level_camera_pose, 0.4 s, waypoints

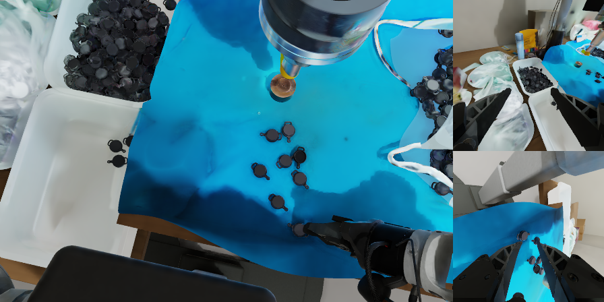R 145 701 28, -68 69 24, -63 -72 29, 34. L -399 523 231, 47 59 66, 82 -2 -57, 82. Camera 740, 0 97 23, 100 0 0
R536675257432569524437428529034 L400631308547559566582498443082

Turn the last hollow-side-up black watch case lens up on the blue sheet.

R536676257432570523488459590035
